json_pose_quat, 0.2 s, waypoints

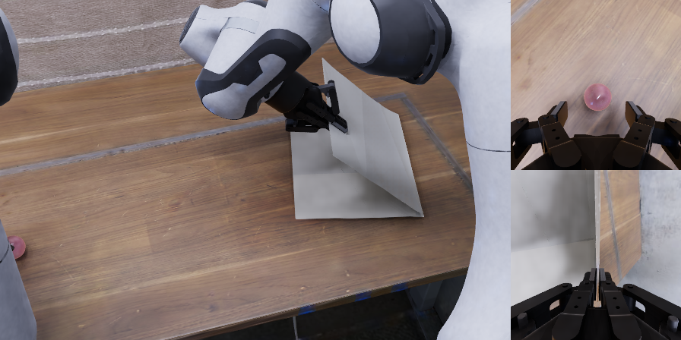R 551 -265 151, -22 -75 -63, -20 -60 78, 3. L 526 359 66, 27 -39 -88, -80 -59 1, 68. Camera -217 112 855, 69 -20 -70, -28 -96 0
{"right": {"position": [0.551, -0.265, 0.151], "rotation": [0.426, 0.893, -0.136, -0.056], "gripper": 0.003}, "left": {"position": [0.526, 0.359, 0.066], "rotation": [0.115, 0.867, -0.435, 0.214], "gripper": 0.068}}

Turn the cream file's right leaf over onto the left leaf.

{"right": {"position": [0.547, -0.258, 0.132], "rotation": [0.449, 0.882, -0.132, -0.063], "gripper": 0.026}, "left": {"position": [0.534, 0.344, 0.030], "rotation": [0.112, 0.864, -0.443, 0.210]}}
